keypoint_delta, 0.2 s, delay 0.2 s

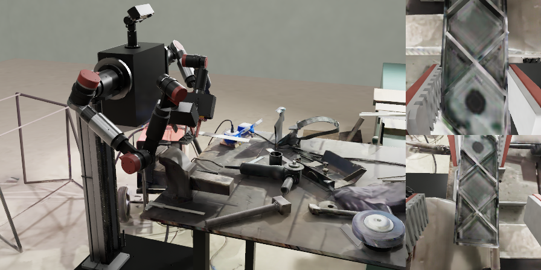R -70 586 1660, 19 78 59, 95 1 -32, 62. L -45 622 1727, -17 87 -46, -94 -1 34, 37. Camera 847, 0 34 94, 100 0 0

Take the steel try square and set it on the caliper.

R502517508503499502502498501 L500500500534500487465499512
